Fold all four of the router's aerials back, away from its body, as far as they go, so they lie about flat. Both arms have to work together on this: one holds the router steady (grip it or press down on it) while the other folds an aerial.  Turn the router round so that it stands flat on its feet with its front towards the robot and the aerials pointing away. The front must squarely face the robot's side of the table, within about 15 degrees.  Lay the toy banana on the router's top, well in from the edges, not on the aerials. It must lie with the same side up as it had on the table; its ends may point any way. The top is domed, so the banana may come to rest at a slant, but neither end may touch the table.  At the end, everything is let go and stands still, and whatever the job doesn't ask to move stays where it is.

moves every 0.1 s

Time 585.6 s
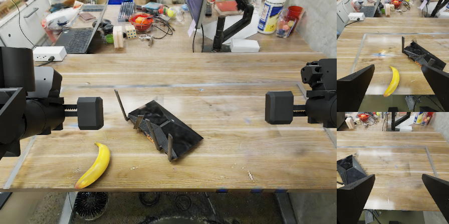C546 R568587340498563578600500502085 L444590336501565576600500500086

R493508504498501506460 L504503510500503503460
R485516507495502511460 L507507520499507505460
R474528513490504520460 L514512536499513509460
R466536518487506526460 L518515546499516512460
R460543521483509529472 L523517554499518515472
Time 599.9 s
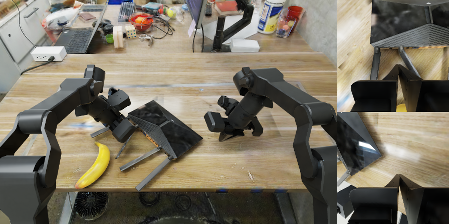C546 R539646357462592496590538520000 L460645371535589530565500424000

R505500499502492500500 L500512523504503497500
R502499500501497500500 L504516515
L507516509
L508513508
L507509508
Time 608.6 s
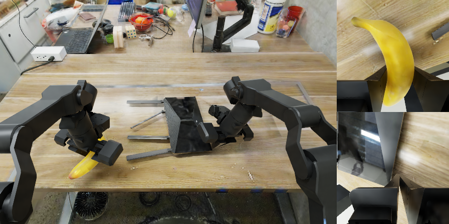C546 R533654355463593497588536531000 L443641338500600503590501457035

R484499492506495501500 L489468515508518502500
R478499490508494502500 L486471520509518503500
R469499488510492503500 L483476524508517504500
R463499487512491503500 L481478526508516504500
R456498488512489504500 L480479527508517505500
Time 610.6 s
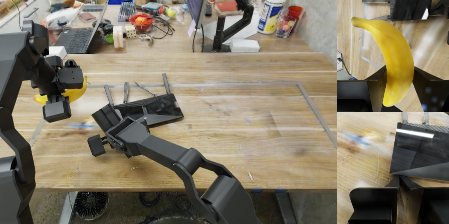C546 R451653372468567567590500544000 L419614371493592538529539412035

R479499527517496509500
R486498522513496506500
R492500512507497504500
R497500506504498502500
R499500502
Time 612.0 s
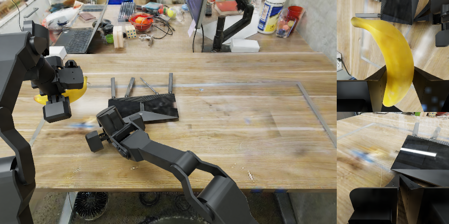C546 R447651378459553574587499549000 L419614371493592538528539412035

R521478480496498496500 L513505506501503500500
R538477475493498495500 L529510512502507500500
R552481472492498494500 L542515516502509500500
R564488472491499493500 L553520520503511500500
R567491473490499493500 L556521522503512500500
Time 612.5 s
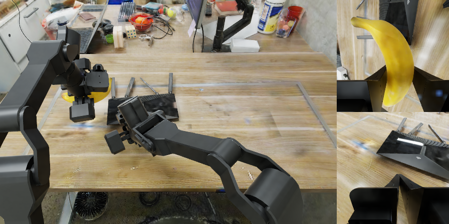C546 R467641367462563567586498551000 L435619377497591542518542411035

R569493474489500493540 L558522523503512500500
R569493474490501494540 L558521522503512500500
R569493474490503495531 L556523523504511499500
R569493475489503495510 L553525524504510499500
R560494478490503496500 L540528523504507499500
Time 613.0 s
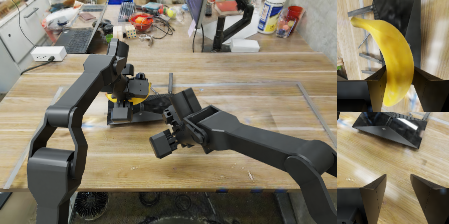C546 R505635354471579555588499548043 L465633390508588547499547412035

R551495480492503497500 L529530520503505500500
R531497486495502499500 L515525513
R516499492497501500500 L507519507
R504500497 L501510504
R501500498 L500506502
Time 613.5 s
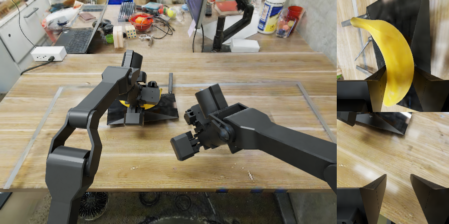C546 R517633349474582551589500545043 L471643395509587548496549413035

L499502500
hold
hold
hold
hold
hold
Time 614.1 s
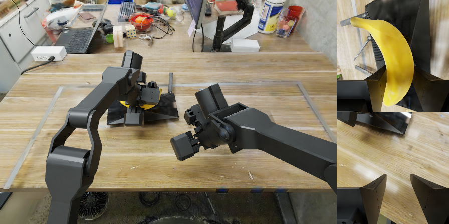C546 R517633349474582550589500545043 L471643395509587548496549413035

L500501501499500500521
L500501501499500500521
L500501500500500500512
L500503499
L500499498
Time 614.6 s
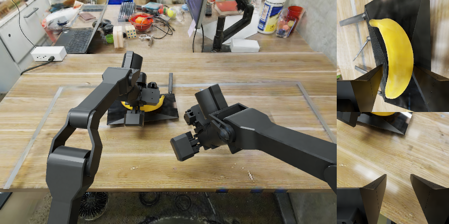C546 R517633349474582550589500545043 L471644395509587548496548413054

L499494496
L498483492
L497476488
L496466483
L496461480
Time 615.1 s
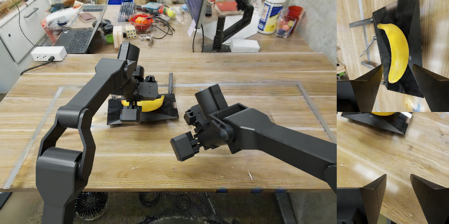C546 R517633349474582550589500545043 L470632390509587548496549413054

L496466482
L497473485
L498486491
L499494496
hold
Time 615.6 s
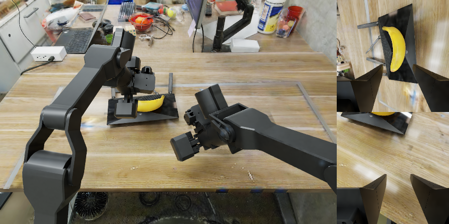C546 R517633349474582550589500545043 L469622385509587548496549413054

hold
hold
hold
hold
hold
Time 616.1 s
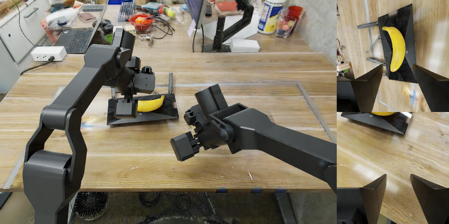C546 R517633349474582550589500545043 L469622385509587548496549413054

hold
hold
hold
hold
hold
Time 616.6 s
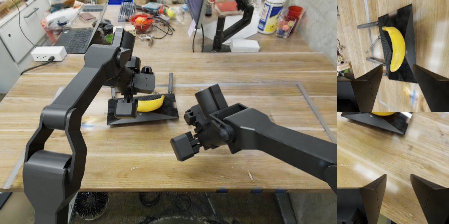C546 R517633349474582550589500545043 L469622385509587548496549413054

hold
hold
hold
hold
hold
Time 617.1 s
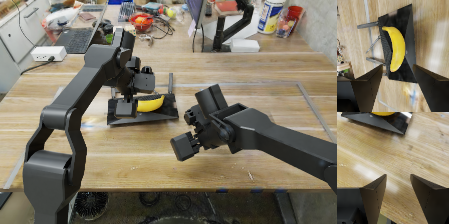C546 R517633349474582550589500545043 L469622385509587548496549413054

done
